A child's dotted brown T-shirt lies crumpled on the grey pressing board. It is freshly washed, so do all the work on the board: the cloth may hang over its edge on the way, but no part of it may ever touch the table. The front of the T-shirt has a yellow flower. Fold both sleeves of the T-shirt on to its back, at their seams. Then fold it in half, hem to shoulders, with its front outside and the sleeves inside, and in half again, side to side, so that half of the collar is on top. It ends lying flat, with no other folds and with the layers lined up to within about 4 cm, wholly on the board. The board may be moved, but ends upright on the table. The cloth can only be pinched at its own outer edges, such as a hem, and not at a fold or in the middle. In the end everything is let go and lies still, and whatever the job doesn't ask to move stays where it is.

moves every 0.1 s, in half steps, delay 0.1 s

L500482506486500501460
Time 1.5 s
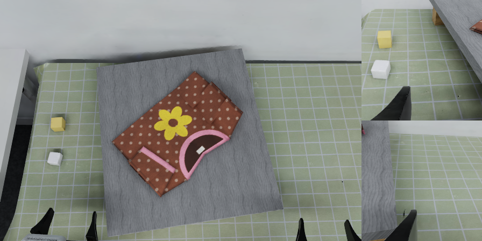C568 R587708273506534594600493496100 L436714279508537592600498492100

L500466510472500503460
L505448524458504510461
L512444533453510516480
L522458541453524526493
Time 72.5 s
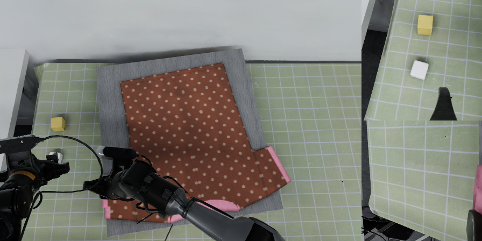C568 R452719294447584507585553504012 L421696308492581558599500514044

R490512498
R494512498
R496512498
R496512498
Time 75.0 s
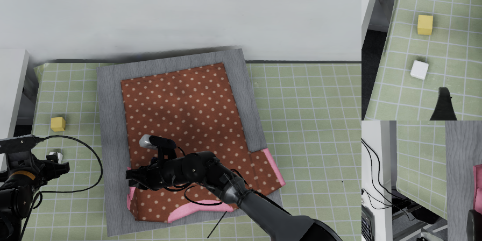C568 R472711297427568500568573505012 L421696308492581558599500514044

R522504495500494504490
R520506495500494504490
R520506495
R520506495
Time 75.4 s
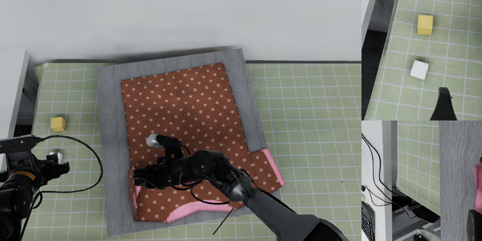C568 R475712298425566499566575506012 L421696308492581558599500514044

R518504495500496504490
R518502497
R512498497
R508494496
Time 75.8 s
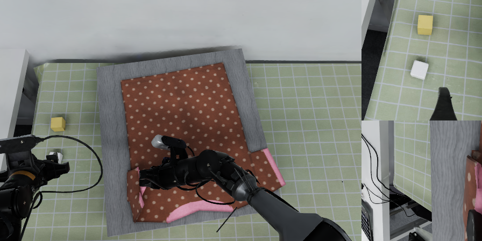C568 R478714298424565498565575507012 L421696308492581558599500514044

R504492494
R502490494
R502490496
R502492496
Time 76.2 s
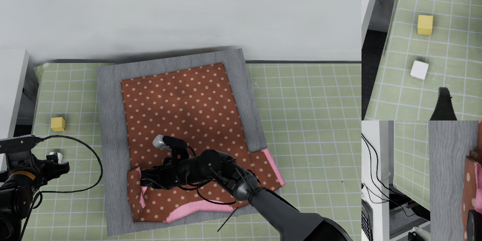C568 R478714298424565498565576507012 L421696308492581558599500514044

R502492496
R502496496
R502498496
hold
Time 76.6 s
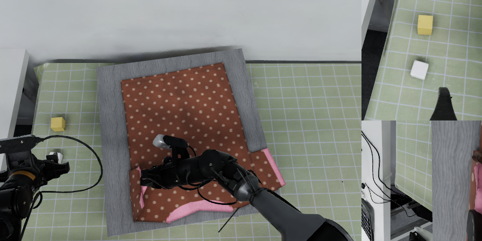C568 R479713298424565498565576508012 L421696308492581558599500514044

hold
hold
R500500498500500500514
R500500498500500500512
R500500500500500500508
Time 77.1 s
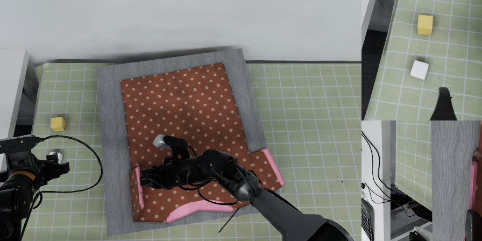C568 R479713298424565498565576508018 L421696308492581558599500514044

hold
hold
hold
R500500500500500500521
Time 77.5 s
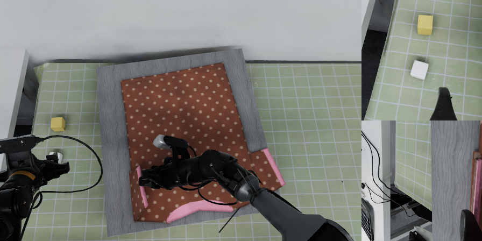C568 R479713298424565498565576508023 L421696308492581558599500514044

R500500500500500500521
R500500500500500500511
hold
hold
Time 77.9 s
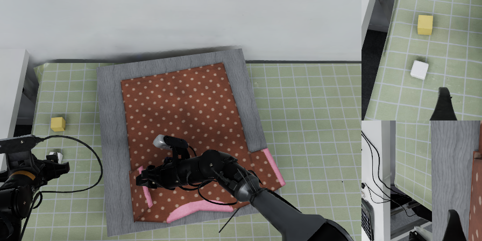C568 R479713298424565498565576508043 L421696308492581558599500514044

hold
hold
R512498501
R524494505
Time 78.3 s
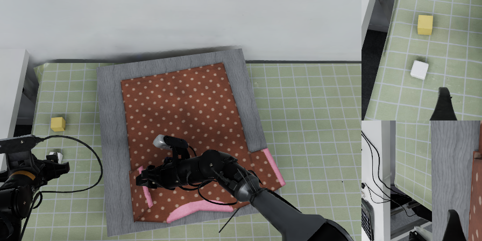C568 R479713298424565498565576508043 L421696308492581558599500514044

R540490508
R552488508
R567490521508500496500
R578494532518502493500
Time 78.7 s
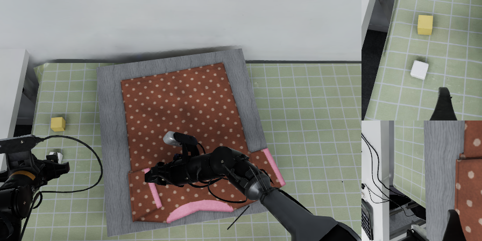C568 R486711300424565499564576508043 L421696308492581558599500514044

R602494547531506487500
R625496558541508480500
R643498561547508476500
R653500561549510472500
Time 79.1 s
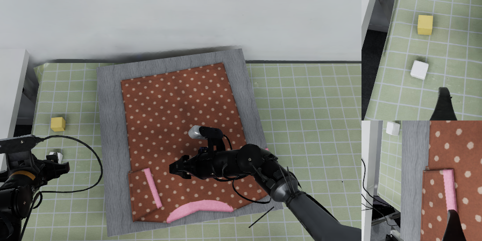C568 R503709306428568512569570517043 L421696308492581558599500514044

R658504549546508466500
R660506541546508464500
R663508526544506460500
R663510516542506456500
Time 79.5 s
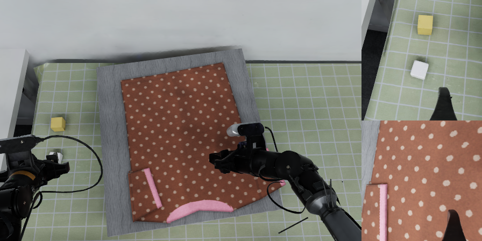C568 R528708313441574533581552529043 L421696308492581558599500514044

R658526505538504454500
R652542497534504452500
R628552492528502457500
R606554491522502463500
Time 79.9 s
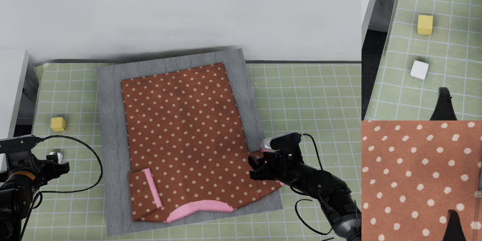C568 R554713313460577549590525535043 L421696308492581558599500514044

R564534497515500477500
R532514503508502490500
R512500505504502496500
R506498504
